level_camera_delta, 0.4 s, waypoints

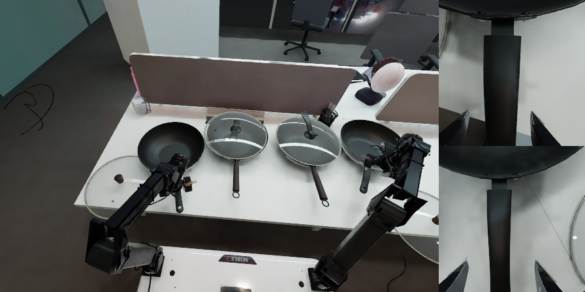R 687 728 464, 18 95 27, 84 0 -55, 60. L -160 779 392, -7 96 28, 97 1 23, 55. Camera 874, 2 78 63, 100 -2 0

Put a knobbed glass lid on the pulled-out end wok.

R500501499500500500501 L496458493502499501506
